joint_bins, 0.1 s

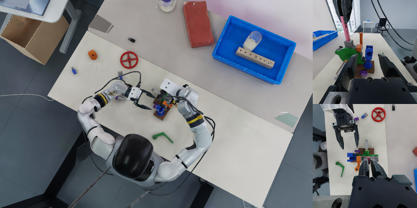R joints -95 -44 62 10 38 60 66, 321 -17 193, 6 47 -88, 99 -13 0, 6. L joints -40 56 -55 15 -60 -20 -64, 260 45 126, 1 -99 -13, -100 -1 0, 49. Camera 49 -72 1468, 16 7 -98, 40 -91 0

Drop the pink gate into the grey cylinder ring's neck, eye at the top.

129 128 128 128 128 128 127 0 128 128 128 128 128 128 128 155
